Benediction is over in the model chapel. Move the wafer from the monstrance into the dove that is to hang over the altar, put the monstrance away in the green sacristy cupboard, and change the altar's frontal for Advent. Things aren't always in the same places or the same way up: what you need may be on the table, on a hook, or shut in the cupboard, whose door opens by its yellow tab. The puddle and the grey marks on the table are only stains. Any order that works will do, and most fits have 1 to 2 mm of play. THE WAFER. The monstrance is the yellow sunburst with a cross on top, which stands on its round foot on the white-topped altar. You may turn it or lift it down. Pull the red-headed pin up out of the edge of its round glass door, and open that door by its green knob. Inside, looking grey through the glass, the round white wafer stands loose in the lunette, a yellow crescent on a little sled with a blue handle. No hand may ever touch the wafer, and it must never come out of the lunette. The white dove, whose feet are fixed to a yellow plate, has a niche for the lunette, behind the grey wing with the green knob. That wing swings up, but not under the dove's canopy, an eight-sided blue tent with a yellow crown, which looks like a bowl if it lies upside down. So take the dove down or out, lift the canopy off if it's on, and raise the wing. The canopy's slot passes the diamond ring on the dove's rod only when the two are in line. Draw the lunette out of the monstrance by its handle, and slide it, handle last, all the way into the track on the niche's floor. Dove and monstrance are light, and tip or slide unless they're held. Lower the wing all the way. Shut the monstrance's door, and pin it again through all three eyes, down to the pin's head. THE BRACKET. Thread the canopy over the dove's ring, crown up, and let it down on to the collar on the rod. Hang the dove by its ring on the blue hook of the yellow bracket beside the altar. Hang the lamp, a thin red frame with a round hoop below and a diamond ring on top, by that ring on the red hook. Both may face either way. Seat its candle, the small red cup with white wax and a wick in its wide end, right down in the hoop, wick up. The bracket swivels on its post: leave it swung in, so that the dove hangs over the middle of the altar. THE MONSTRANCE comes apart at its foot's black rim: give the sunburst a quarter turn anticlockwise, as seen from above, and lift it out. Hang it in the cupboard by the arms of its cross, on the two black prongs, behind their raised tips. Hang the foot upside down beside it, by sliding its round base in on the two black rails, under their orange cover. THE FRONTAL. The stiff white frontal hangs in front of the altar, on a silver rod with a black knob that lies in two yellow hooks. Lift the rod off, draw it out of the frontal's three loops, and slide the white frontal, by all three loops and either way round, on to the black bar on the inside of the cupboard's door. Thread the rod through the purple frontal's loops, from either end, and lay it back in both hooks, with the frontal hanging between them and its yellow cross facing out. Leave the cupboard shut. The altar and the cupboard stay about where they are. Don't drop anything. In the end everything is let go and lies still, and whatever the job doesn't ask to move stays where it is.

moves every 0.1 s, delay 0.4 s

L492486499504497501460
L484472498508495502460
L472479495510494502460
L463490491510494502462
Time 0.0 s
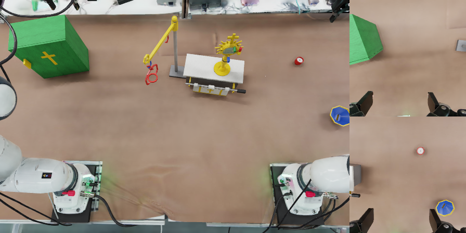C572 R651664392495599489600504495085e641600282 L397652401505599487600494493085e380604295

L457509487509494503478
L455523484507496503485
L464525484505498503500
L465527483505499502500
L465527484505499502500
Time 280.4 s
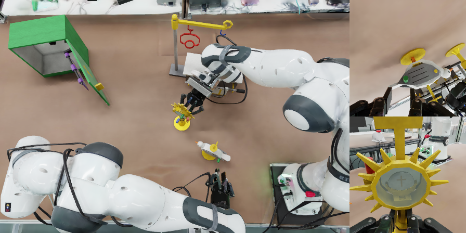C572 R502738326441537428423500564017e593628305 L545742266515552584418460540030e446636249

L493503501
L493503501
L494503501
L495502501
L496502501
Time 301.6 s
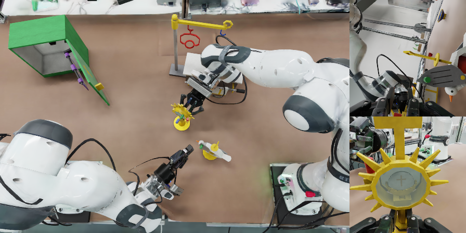C572 R502738326441537428423500564017e593628305 L513718288569492572523597488022e425611255

L511492505488482484500
L511493505488482485500
L511492505488482485500
L510491506488482485500
L510491507488481484500
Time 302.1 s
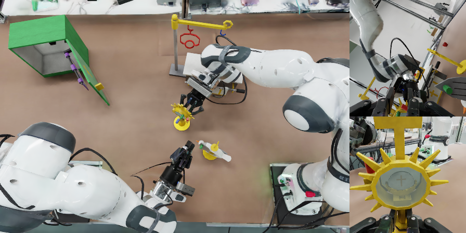C572 R502738326441537428423500564017e593628305 L512711291550490586545588484022e426612254

L510491507488481484500
L511492508487481484500
L511494508487481485500
L511495509487481485500
L511496509488481485500
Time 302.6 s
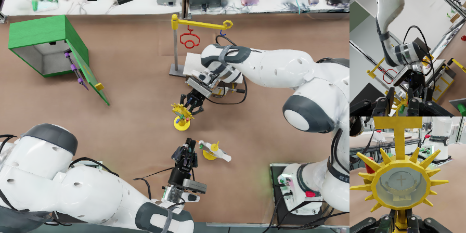C572 R502738326441537428423500564017e593628305 L512704293528495596565575485022e426612254

L511498509488482485500
L511500509488482485500
L511502509488482485500
L511503510488481484500
L511504510487481484500
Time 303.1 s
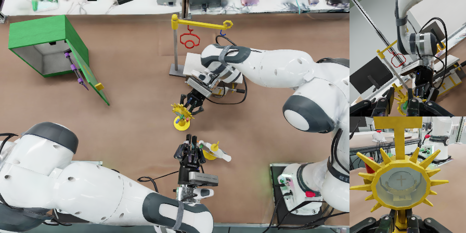C572 R502738326441537428423500564017e593628305 L512698296506505600581559492022e427612255

L511506511487480484500
L512507511487480484500
L512509512487480484500
L512511512487480484500
L512514513487480484500
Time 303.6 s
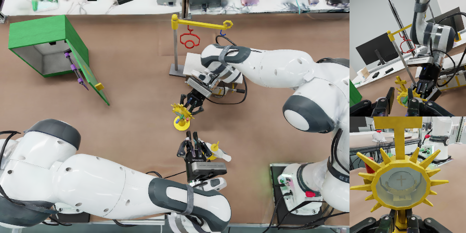C572 R502738326441537428423500564017e593628305 L511696298487519597591541504022e428613257

L513516513487480483500
L514518514487481483500
L516520514487481483500
L516521515487482483500
L517521515487482483500
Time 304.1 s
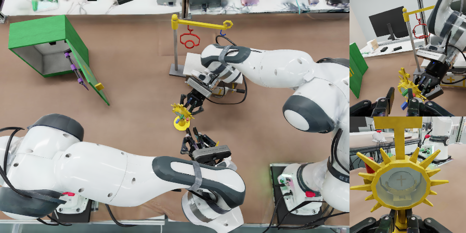C572 R502738326441537428423500564017e593628305 L511697302470536588594524522022e429615261

L517521516487482482500
L516520516488483483500
L515519516488483483500
L512519517490487486500
L510519518493490489500
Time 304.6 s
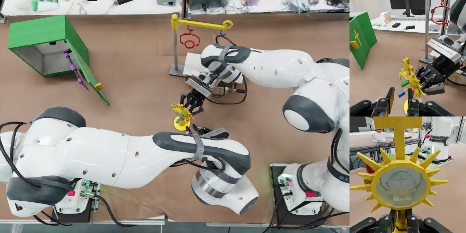C572 R502738326441537428423500564017e593628305 L510702305459554574590510542022e430616265

L509517517495494492500
L507515514497497495500
L506515512497499496500
L505515511498499497500
L504515512498500497500
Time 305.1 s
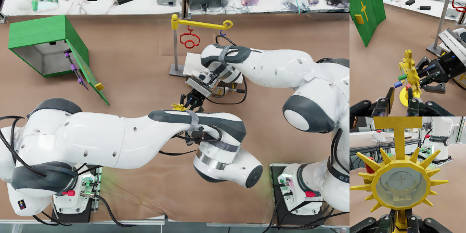C572 R502738326441537428423500564017e593628305 L511707309457567560582502557022e430616270

L503514513
L503514514
L504511513
L505508511
L506506510
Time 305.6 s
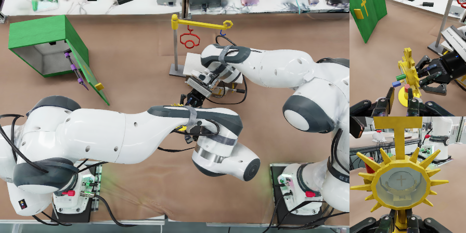C572 R502738326441537428423500564017e593628305 L510710311457569558581501558022e429617272

L507505509
L507504509
L507504509
L507504509
L507504509
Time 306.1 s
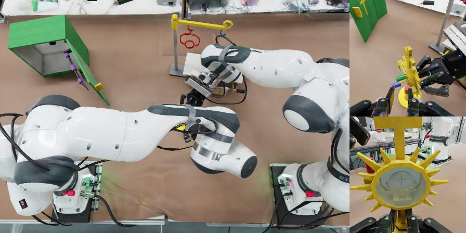C572 R502738326441537428423500564017e593628305 L509713313457569558581502559022e429617273

L507504509
L506503508
L504502506
L503502503
L503501501
L503501500
L503501500
L503501500
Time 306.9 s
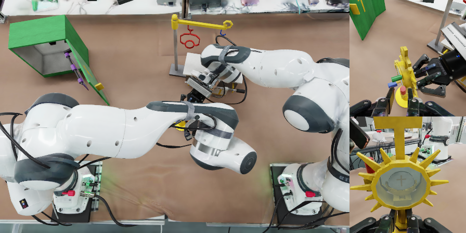C572 R502738326441537428423500563017e593628305 L510714315458571557581500559022e429617274

L503501500
L503501500
L502501500
L502500501
L502499501
L502499501
L502498501
L502498501
L502498501
L502499500
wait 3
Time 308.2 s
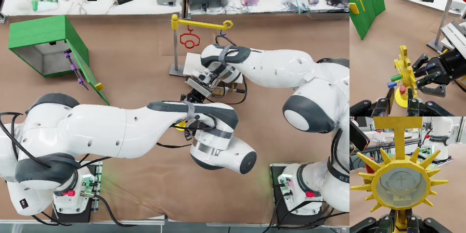C572 R502738326441537428423500563017e593628305 L511714315459571557581500559022e429617274

hold
L499502502
L498504504
L496506505
L495508506
L494509507
L494508506501501500500
L495505504
L495503503
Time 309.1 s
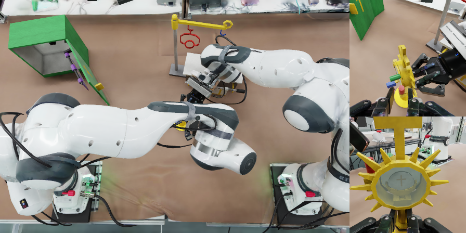C572 R502738326441537428423500563017e593628305 L511715315459571557581500558022e429617274

L496501502
L496501502
L496500502
L496500502
L496500502
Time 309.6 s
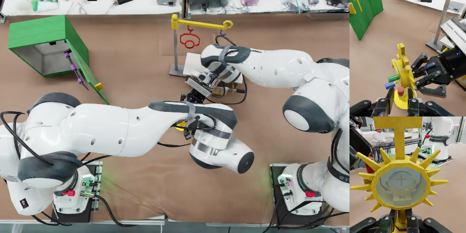C572 R502738326441537428423500563017e593628305 L510717316459570558582501557022e429617275

L496500502
L496500502
L496500502
L496499502
L497498501
L498497500
L498497500
L499497499
L499498499
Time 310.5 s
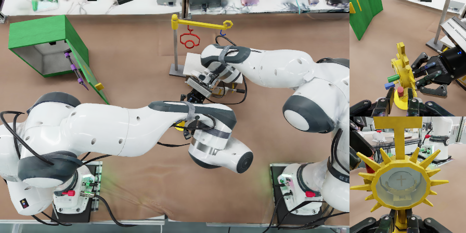C572 R502738326441537428423500563017e593628305 L510718317459570558582501557022e429617275

L499498500
L499498500
L499498500
L499498500
L500498499
L500498499
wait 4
